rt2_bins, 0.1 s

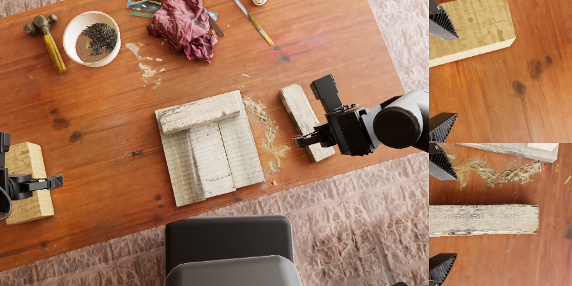R 392 -239 70, 19 8 -98, 40 -92 0, 108. L 262 493 95, 21 1 -98, 2 -100 0, 108. Camera 207 0 945, 17 4 -98, 1 -100 -4

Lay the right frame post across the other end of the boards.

0 128 128 128 128 128 128 0 125 136 128 128 129 135 0
